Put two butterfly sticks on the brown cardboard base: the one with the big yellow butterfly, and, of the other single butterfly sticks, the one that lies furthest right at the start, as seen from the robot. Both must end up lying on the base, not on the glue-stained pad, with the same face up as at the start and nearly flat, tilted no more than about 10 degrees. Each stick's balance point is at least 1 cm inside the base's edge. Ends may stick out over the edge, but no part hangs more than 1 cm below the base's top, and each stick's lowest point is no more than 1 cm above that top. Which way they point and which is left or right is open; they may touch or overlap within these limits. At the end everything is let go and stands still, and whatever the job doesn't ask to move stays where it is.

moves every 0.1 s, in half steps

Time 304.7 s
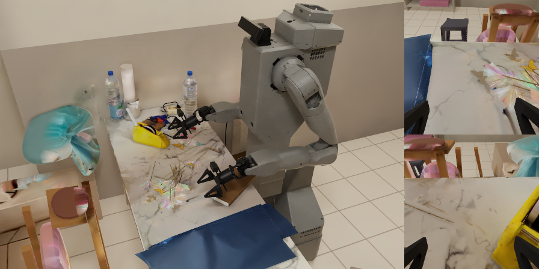C534 R452796682413537468466501594089e604785730 L494796570412537471468496595089e642785628

R494484517 L499500521496514499460
R491470531502500501500 L496496539493530495460
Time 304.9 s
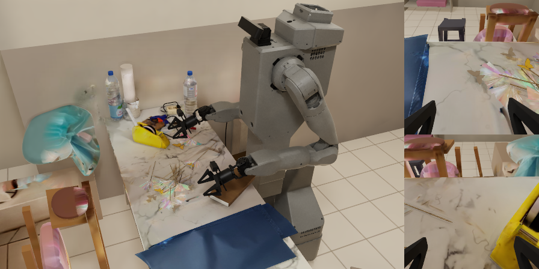C534 R452796682413537468466501594089e604785730 L493796571411537473470496595075e642785628

R479446556 L495498560494546493460
R487458536 L498494540493536495479
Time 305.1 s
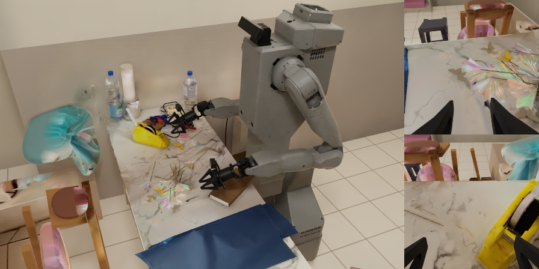C534 R450790690412537470467499594089e602786732 L493796579408538489488499599035e646784618

R484450545 L498494546496538494495
R494470523 L498496542499532496500
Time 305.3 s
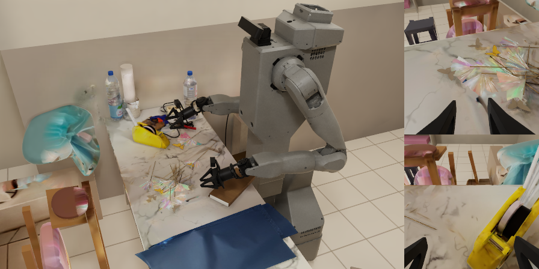C534 R448786693413537469466500594089e600786735 L493797584408540500500500600033e648783612

R485456541 L494494562500540494500
R488466532 L496494539498532495500
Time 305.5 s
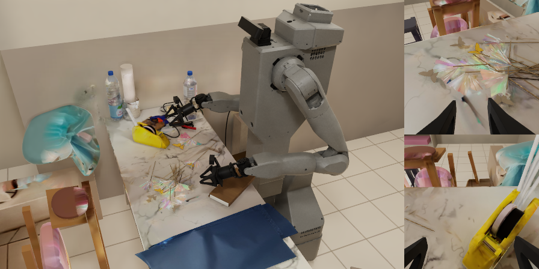C534 R447783698413537469467500594089e599786736 L493797590410542512513499599033e648783605

R481448551e469502540 L493494559498542495500
R489466530e478500532 L495496543498532495500
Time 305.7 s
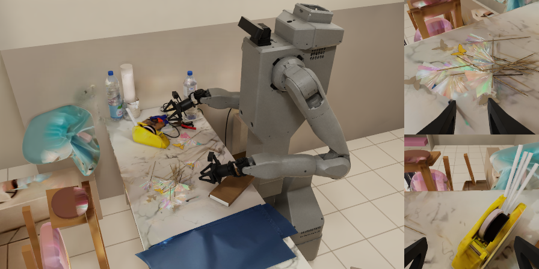C534 R445778702412537469467500594089e596786739 L492796596413543524526499597033e647782598

R486452538 L492496567495542492500
R489468530 L495500543495530492500
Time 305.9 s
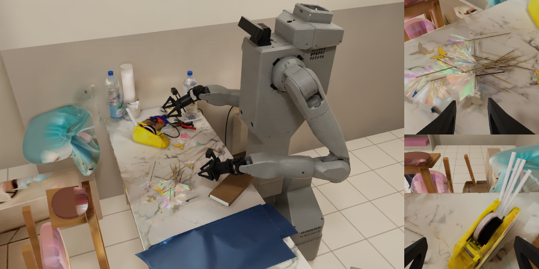C534 R444776704413537469466500594089e594786742 L492796601416545531535499594033e646782593

R483450547 L493500566493544491500
R481444551 L491502588488556487500
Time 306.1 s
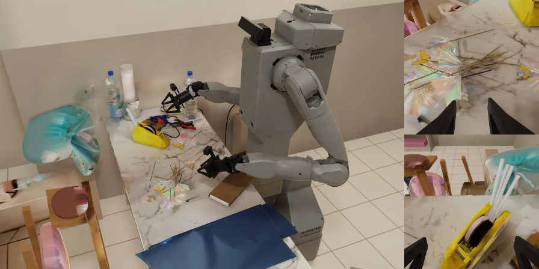C534 R443772709413537469467500594089e592786743 L492796607422547541546500589033e642782586

R477436558e452494555 L491506624487572483500
R478448547e459490555 L485500618480572486500e358496387
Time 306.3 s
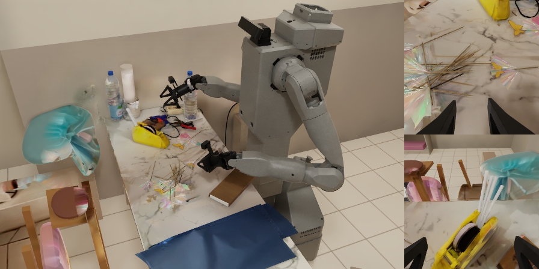C534 R439763718412536470467500594089e587786749 L492797621437552557566499575033e633782576

R486464531 L484506632474578484500e326496398
R495484513 L489512660469586480500e296496413
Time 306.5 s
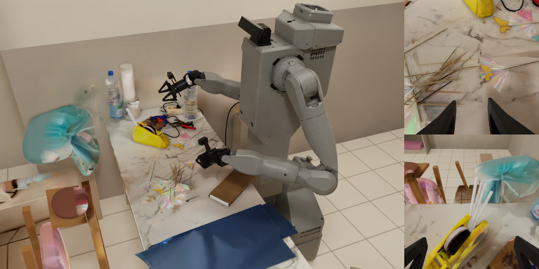C534 R438760722412536471468498595089e584785753 L491797629446556563576500565033e625782571

R501496498 L490518679463594480500e260492429
R505502491e499490525 L487522698454600479500e228488447
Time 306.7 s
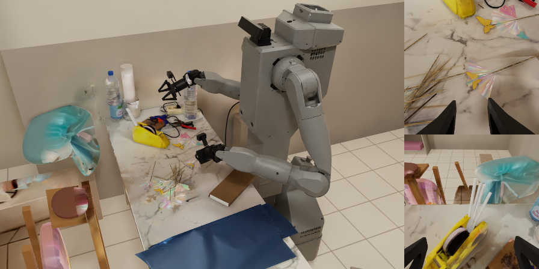C534 R438759722412536470468499595089e583785754 L490798637456559567584500555033e617783569

R505504493e502488530 L488528715447606481500e193480471
R504506495 L486534736439612482500e164472499
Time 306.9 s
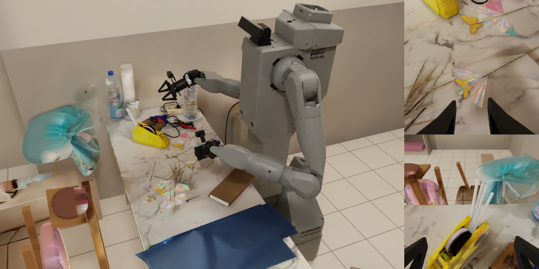C534 R438759722412536470467499594089e583784756 L490799643463563569588500547033e610783567

R506506496 L487538757432618484500e135462531
R503504497 L487544774421622488500e115448564
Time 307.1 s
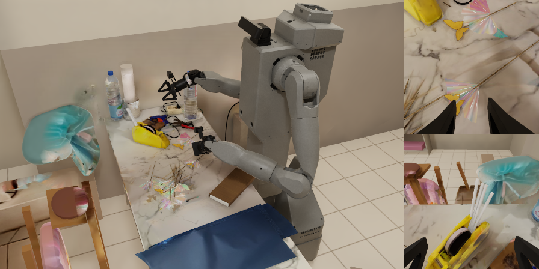C534 R438759722412537470467499594089e583784756 L489800654475567570594500533033e598784568

R503504497e501486532 L485550786414626492500e099432601
Re498482540 L483558798404628499500e091416636
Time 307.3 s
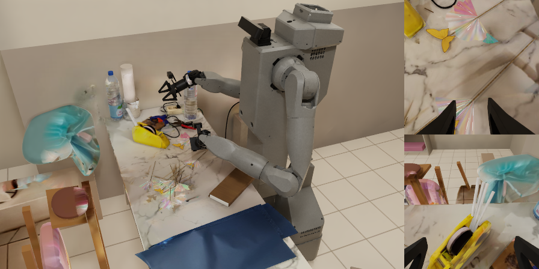C534 R438760721412537469467500594089e584783758 L489802664485571569598500521033e587784570

L483566809398630505500e087396675
L483574815391630511500e095380712
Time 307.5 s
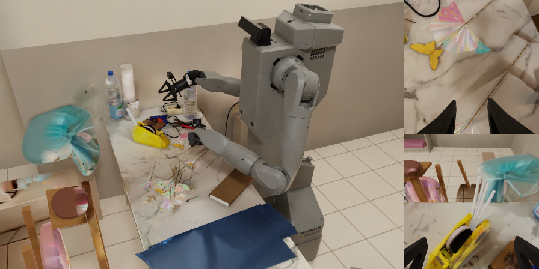C534 R438760721413538469466499594089e584782761 L488803671491574567599501512033e579784573

L481584821385630518500e106364750
Re497484533 L480592806385622524500e139358766
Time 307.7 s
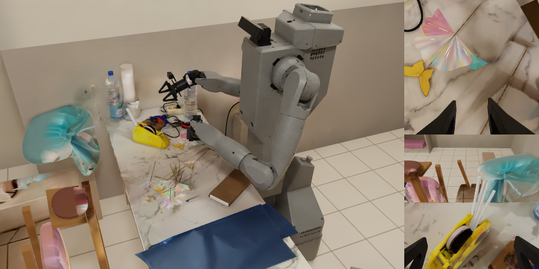C534 R438760721413537469466499594089e584782760 L488805682500578562600501499033e567782577

Re494480540 L479598790387616529500e174354781
L480598753395604530500e220362766
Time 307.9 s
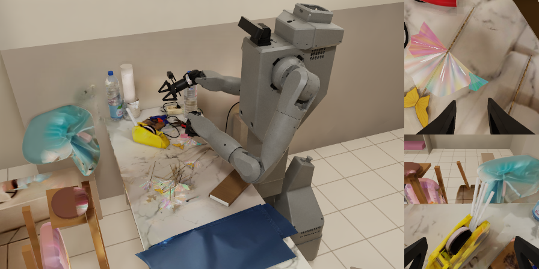C534 R438760721412537469467499594089e583780764 L488808694507584554599501486033e556780585

L479598714404592531500e265372746
L480586672414578530500e305384714
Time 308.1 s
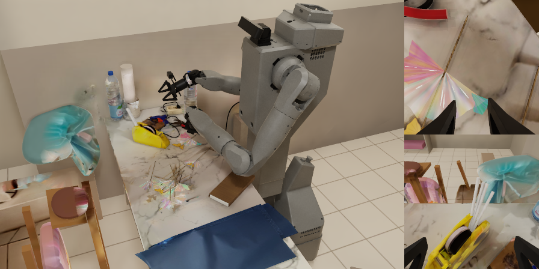C534 R438760721412537469466499594089e583780765 L488813706512590543596501472033e544776595

Re497490520 L479568633426564528500e341396680
Re496490522 L476550600439550527500e374410648
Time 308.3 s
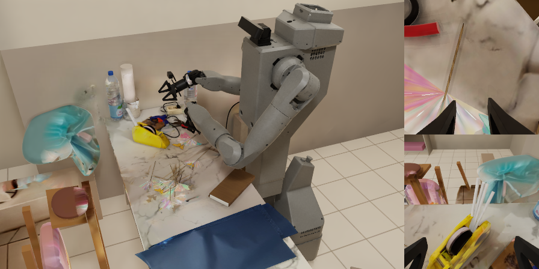C534 R438760721412537469467500594089e583780765 L488817714512594531592501461033e536772604

L475534570452538521500e406426612
L478518543467526516500e435446579
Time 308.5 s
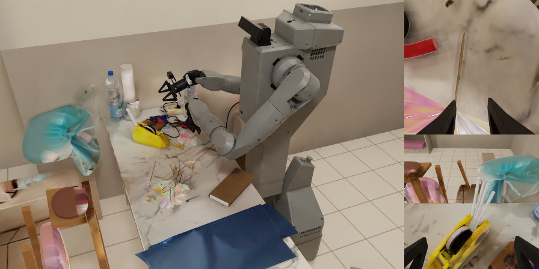C534 R438760721412537469466499594089e583779767 L487821719510598517587500451033e530767612

L481502523481512510500e463466542
L487492506497502503500
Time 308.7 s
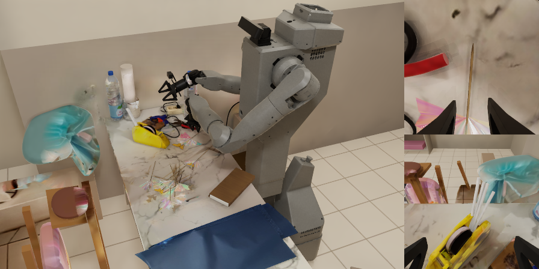C534 R438760721412537469467499594089e583779767 L486820723507599512585501447033e526764617

L491500488
L495508483
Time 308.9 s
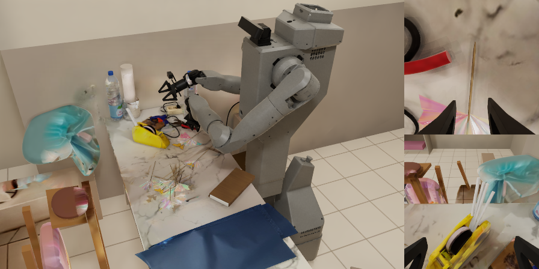C534 R438760721412537469467499594089e583779767 L486819723506599513585501447033e526764617

L498506489
L498502493
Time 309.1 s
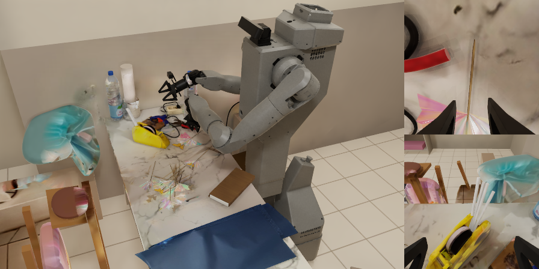C534 R438760721412537469467499594089e583779767 L485820722507599513585501447033e526764616

L498502493
L499502496
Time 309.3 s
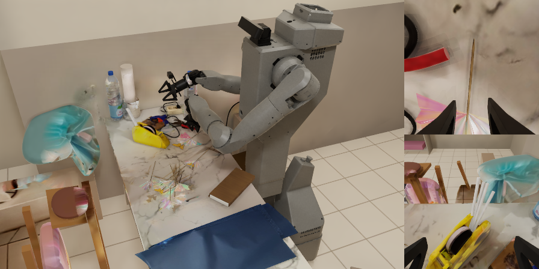C534 R438760721412537469467499594089e583779767 L485820722507599513585501447033e526764616

hold
hold
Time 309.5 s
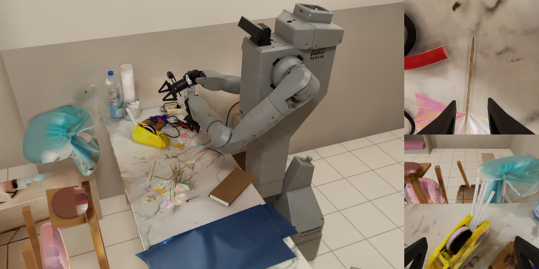C534 R438760721412537469467499594089e583779767 L485820721507599512585501448033e526764616

hold
L497504501500504500500
L497510501499508502500
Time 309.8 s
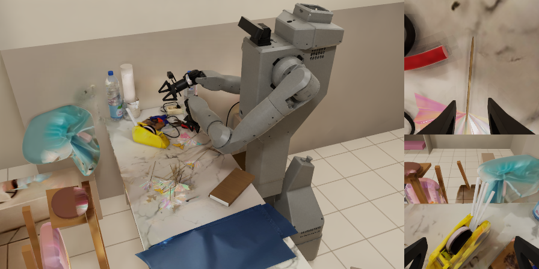C534 R438760721412537469467499594089e583779767 L485821721507599512584500447033e526764616

L497510501497506501500
L499512502498506499500
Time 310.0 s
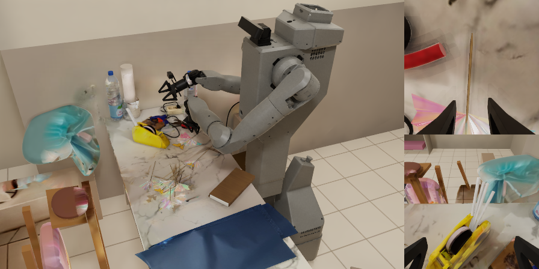C534 R438760721412537469467499594089e583779767 L485822720508599512584500445033e526764616

L499514502500506500500
L501510504
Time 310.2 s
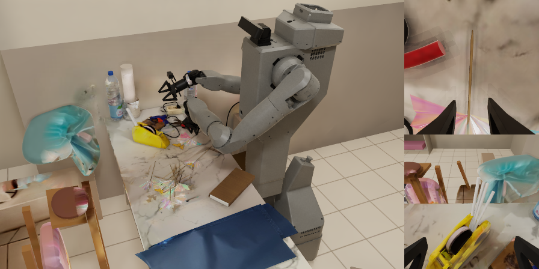C534 R438760721412537469467499594089e583779767 L484823720508599511583500444033e526764616

L502512505500506500500
L502514505500508500500
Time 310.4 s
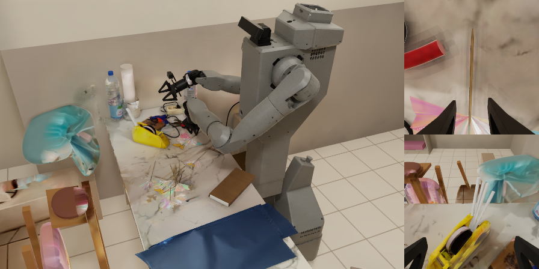C534 R438760721412537469467499594089e583779767 L484824720508599511582500443033e526764616

L504512506
L504512506
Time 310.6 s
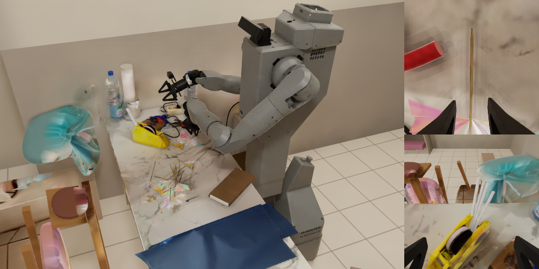C534 R438760721412537469467499594089e583779767 L484825720508599511581500442033e526764617

L504514506
L505512504
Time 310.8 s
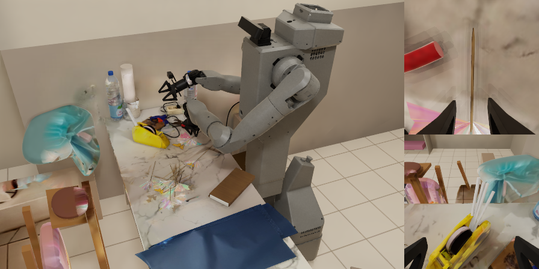C534 R438760721412537469467499594089e583779767 L483827720508599511581500442033e527764617

L505510504
L505508504
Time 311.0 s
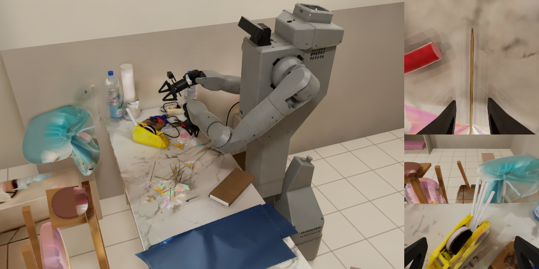C534 R438760721412537469467499594089e583779767 L484827720508599511581500442033e527764617

L505508504
L505508504
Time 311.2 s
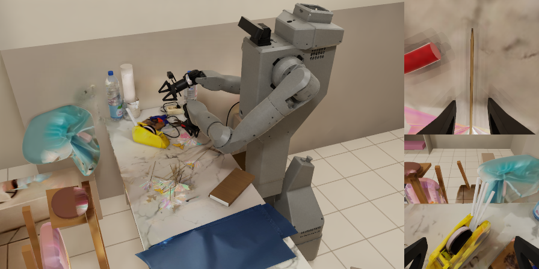C534 R438760721412537469467499594089e583779767 L484828720508599511581500442033e527765617

L505510504
L503512503e513510511
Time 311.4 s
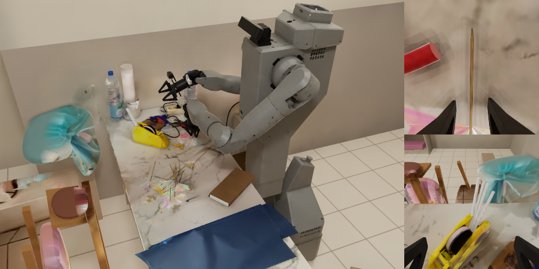C534 R438760721412537469467499594089e583779767 L484828720508599511581500442033e527765618

L500500500
L500500500
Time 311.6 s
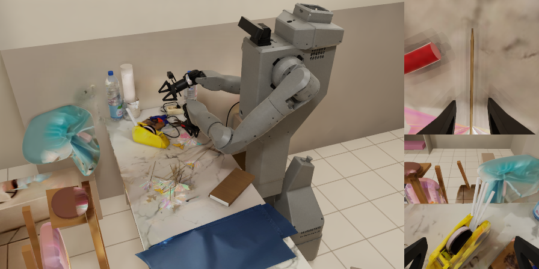C534 R438760721412537469467499594089e583779767 L484828720509599511581500442033e528766618

hold
hold
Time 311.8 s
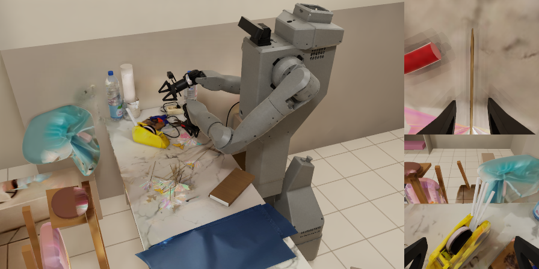C534 R438760721412537469467499594089e583779767 L484828720509599511581500442033e528766618

L499502502500500500468
L501506503500500500468
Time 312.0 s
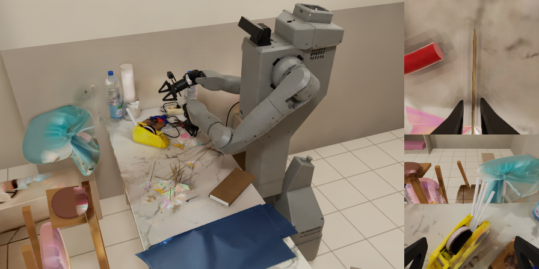C534 R438760721412537469467499594089e583779767 L483828721508599512581500442018e528766618

L502506501500500500483
L505506498
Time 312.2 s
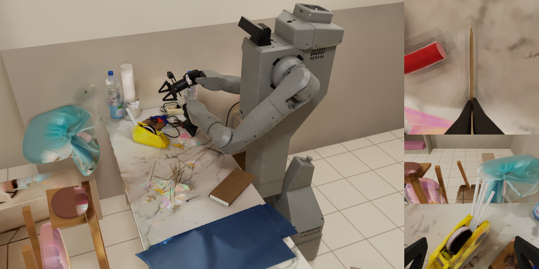C534 R438760721412537469467499594089e583779767 L483828721507599512581501442002e528766618

L504506499
L506504500
L506486502
L506468502
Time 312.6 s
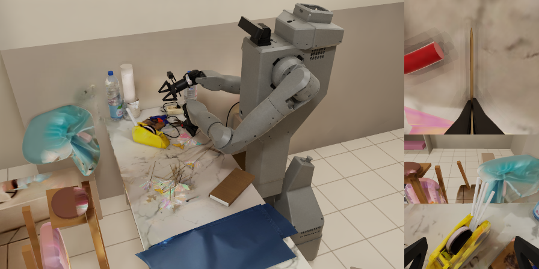C534 R438760721412537469467499594089e583779767 L483828721508599512581500442002e528766618

L502432501
L496404501
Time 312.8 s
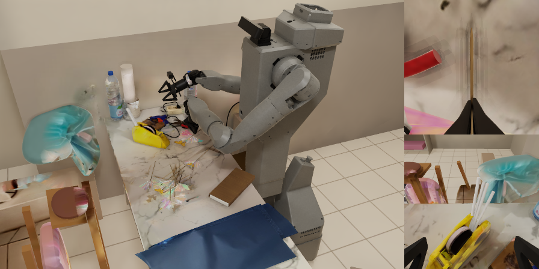C534 R438760721412537469467499594089e583779767 L486823721510599511581499441002e527765618

L487430500
L486474497
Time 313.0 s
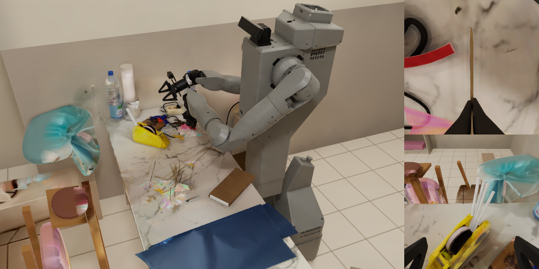C534 R438760721412537469467499594089e583779767 L483813722508599512581501441002e524761616

L499502497
L503506497
